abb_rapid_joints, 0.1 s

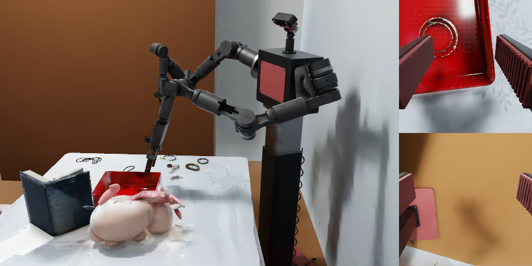R joints -70 60 126 -112 44 143 15, 443 -447 136, 1 -3 -100, -1 -100 3, 86. L joints 13 85 -60 -47 -41 89 -18, 668 148 104, 25 -13 -96, -50 -87 -1, 56. Camera 1024 1738 847, -32 -88 -34, -94 34 0
T_ROB_R: MoveAbsJ [-70.0,59.8,125.8,-111.6,43.6,142.6,14.8], vmax, fine, tool0;
T_ROB_R: g_MoveTo 85.6;
T_ROB_L: MoveAbsJ [13.2,85.2,-59.8,-47.1,-41.4,89.4,-17.6], vmax, fine, tool0;
T_ROB_L: g_MoveTo 56.2;

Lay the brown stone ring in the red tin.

T_ROB_L: MoveAbsJ [15.8,88.5,-58.2,-56.7,-40.3,92.3,-22.6], vmax, fine, tool0;
T_ROB_L: g_MoveTo 49.0;
